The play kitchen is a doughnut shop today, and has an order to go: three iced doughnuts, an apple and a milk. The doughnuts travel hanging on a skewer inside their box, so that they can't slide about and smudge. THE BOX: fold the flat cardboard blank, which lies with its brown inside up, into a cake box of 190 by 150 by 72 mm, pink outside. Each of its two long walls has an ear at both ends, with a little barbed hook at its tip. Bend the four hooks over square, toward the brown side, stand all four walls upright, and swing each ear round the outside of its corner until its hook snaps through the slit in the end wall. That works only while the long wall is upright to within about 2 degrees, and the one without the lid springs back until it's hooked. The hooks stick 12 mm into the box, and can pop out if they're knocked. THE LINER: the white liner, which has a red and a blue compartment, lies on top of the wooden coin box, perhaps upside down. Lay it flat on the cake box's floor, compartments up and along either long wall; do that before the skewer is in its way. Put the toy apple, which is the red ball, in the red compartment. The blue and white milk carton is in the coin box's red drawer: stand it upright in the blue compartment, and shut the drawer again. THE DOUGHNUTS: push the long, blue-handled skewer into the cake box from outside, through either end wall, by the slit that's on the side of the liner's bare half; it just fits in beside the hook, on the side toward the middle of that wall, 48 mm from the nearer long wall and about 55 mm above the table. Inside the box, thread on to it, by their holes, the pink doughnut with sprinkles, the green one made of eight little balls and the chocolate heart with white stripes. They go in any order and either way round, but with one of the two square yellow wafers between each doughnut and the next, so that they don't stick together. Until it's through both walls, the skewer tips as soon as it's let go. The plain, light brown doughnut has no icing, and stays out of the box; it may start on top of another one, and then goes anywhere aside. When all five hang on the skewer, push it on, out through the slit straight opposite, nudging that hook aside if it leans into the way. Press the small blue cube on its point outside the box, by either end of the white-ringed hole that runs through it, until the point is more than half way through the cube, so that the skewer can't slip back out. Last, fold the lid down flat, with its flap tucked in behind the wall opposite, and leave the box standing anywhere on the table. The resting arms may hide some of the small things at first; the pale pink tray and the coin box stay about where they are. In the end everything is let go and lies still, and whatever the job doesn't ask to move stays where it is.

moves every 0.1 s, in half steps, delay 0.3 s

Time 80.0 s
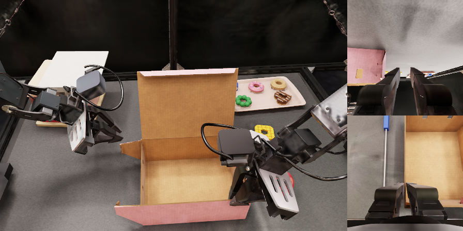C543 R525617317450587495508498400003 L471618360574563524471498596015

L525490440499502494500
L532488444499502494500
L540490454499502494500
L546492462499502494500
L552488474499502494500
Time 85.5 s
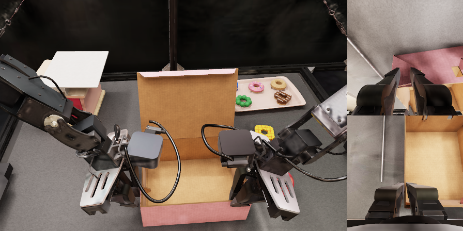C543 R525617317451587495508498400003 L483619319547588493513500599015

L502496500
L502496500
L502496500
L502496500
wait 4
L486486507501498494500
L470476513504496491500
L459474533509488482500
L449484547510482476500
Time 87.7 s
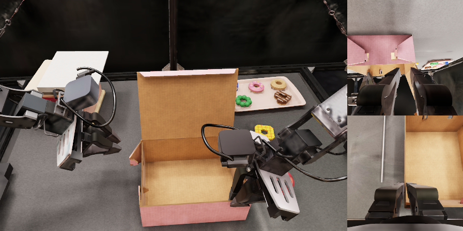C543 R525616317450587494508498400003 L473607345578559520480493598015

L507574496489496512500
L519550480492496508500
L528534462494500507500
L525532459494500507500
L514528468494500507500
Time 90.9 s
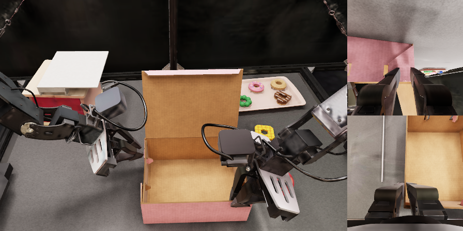C543 R525617317451587494507497400003 L483618348577559525469499595015

L467478508522518512500
L464492512528522521500
L462502511527524525500
L465508508526524527500
L469504511528524528500
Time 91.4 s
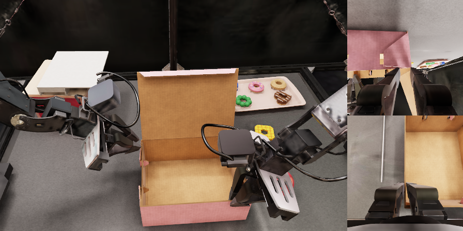C543 R525616317451587494508498400003 L482611348578557524477489597015

L472504512528524528500
L472504512526524527500
L472504512526524527500
L472504512528524528500
L472506514528524529500
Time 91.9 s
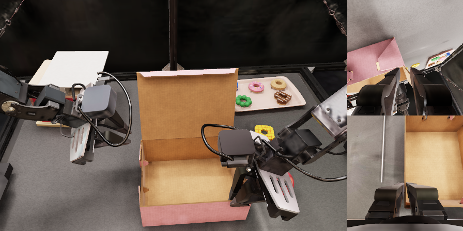C543 R525616317450587494508498400003 L477609350573564523501465594015

L474504514526524527500
L474504512524522527500
L473506510522520528500
L472506512524520529500
L473506510526522529500
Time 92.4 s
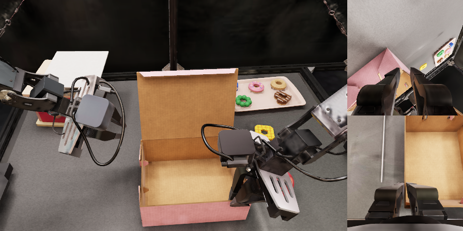C543 R525616317450587494508498400003 L474607353566570525528445579015

L475506510525522531500
L475506508525522531500
L475504508525522531500
L475504508525524531500
L476506506525522531500
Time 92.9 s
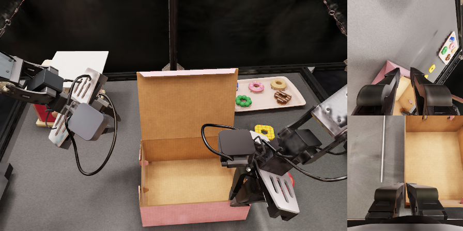C543 R525616317450587494508498400003 L470605356558576530551438559015

L475506508525522531500
L475506508525522533500
L475506510527522533500
L475504508525520533500
L475506508524520535500
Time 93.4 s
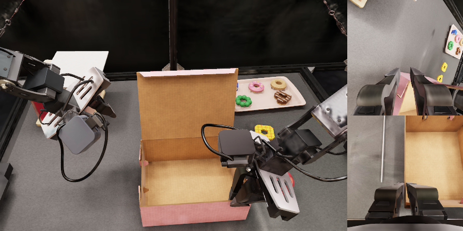C543 R525616317450587494508498400003 L467603358548580536573441534015

L473508510524520535500
L475508510526520537500
L475510510526520537500
L475508510526520537500
L472510512525520539500
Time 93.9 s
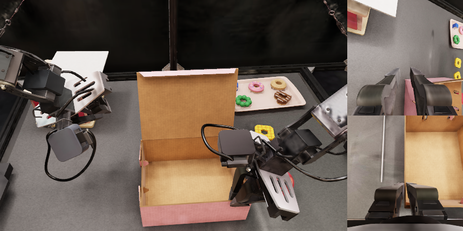C543 R525617317451587494508498400003 L464601360539581545588453508015

L474508512525518539500
L474508512525518539500
L475508510525518539500
L474508512525516539500
L474508512527516540500
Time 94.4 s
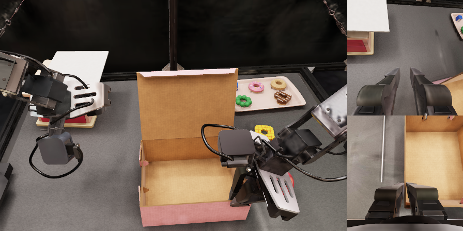C543 R525617317451587494508498400003 L461599362528579555596476485015

L474506512527518540500
L474504514527518542500
L472506514526516544500
L470508515528514544500
L472506514528514544500
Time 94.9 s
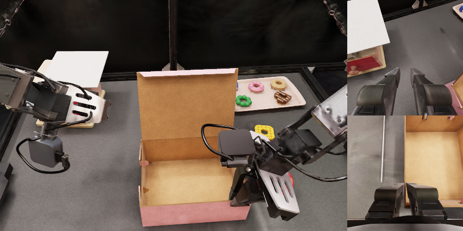C543 R525617317451587494508498400003 L459598363519573566595504468015

L472506514528514544500
L472506514528514544500
L468506515528512546500
L468506515529512548500
L468506515529512548500
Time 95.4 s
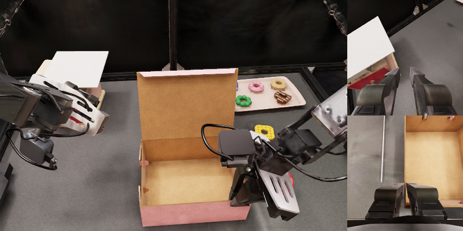C543 R525617317451587494508498400003 L457596366511563577585534460015

L468506513530510546500
L468506515529510548500
L468504515529510548500
L468502515529510550500
L470502513529510550500
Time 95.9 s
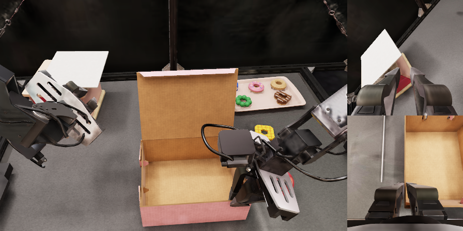C543 R525617317451587494508498400003 L454595368503550587568563461015

L470500513529508550500
L470500513529508548500
L470502513531506551500
L470500513531506551500
L472498514531506551500
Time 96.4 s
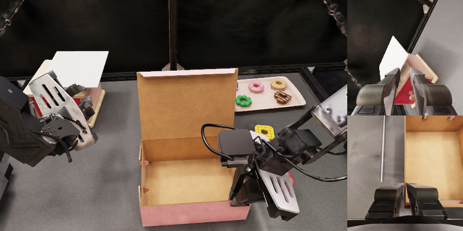C543 R525617317451587494508498400003 L452594370498534594543585470015

L472500514524502545500
L471502516521500538500
L469504517519498533500
L469502519517496531500
L472500514513496524500
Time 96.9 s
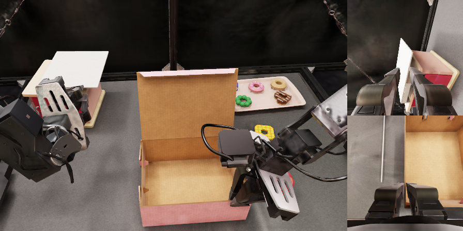C543 R525617317451587494508498400003 L450594372495517598516597484015

L475500508510496519500
L478500507507498514500
L478500507507498514500
L478500507507498514500
L478500505505498514500
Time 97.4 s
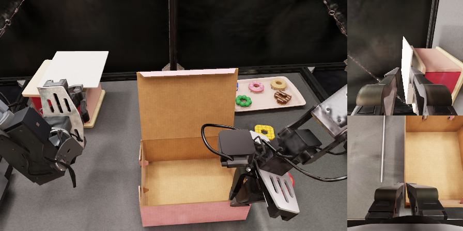C543 R525617317451587494508498400003 L449595373493511599507599489015

L483500504504496509500
L491500502
L494502501
L496500501
hold
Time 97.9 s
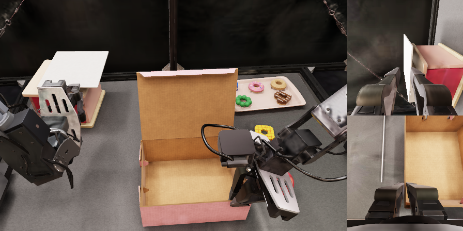C543 R525617317451587494508498400003 L447595374492509599502600491015

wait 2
R500500500500500500518 L500508508
R500500500500500500518 L498518516
R484500498501500486513 L498516524
R468500496503500472500 L499510529
R459504498502502459500 L501506531
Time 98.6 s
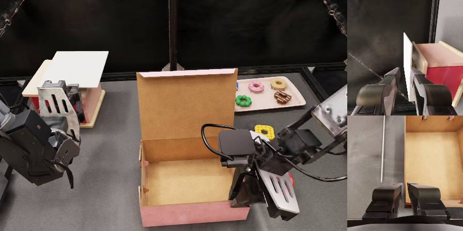C543 R525616317451587494508498400012 L446595375491508599500600492015

R457504500502502457500 L501504531
R461502501502502459500 L501504529
R467500500500502465500 L502504525
R471498499501502471500 L501504521
R482498500500502484500 L503502513
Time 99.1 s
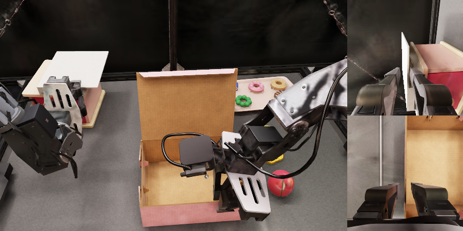C543 R518617316472596497509499400019 L446597381490508599500600492015

R484498500501502486500 L503500505
R484496500501500488500 L504500501
R485496501501500488500
R485494502499500487500
R487494501499500487500
